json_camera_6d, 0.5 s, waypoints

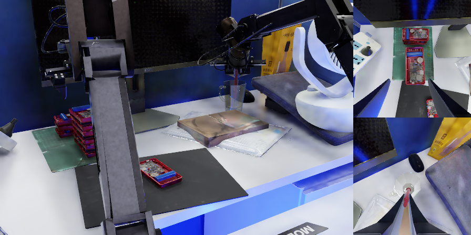R 197 -141 1199, 8 37 92, 100 1 -9, 8. L -235 -62 899, -25 66 71, 87 -18 47, 80. Camera 427, -1 -94 -35
{"right": {"position": [0.197, -0.141, 1.199], "rotation": [0.043, -0.928, 0.371, 0.996, 0.009, -0.094], "gripper": 0.008}, "left": {"position": [-0.235, -0.062, 0.899], "rotation": [-0.433, -0.730, 0.529, 0.867, -0.176, 0.467], "gripper": 0.080}}

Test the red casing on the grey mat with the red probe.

{"right": {"position": [0.197, -0.125, 1.206], "rotation": [0.050, -0.929, 0.366, 0.996, 0.018, -0.089], "gripper": 0.000}, "left": {"position": [-0.236, -0.062, 0.899], "rotation": [-0.424, -0.735, 0.529, 0.869, -0.167, 0.465], "gripper": 0.080}}
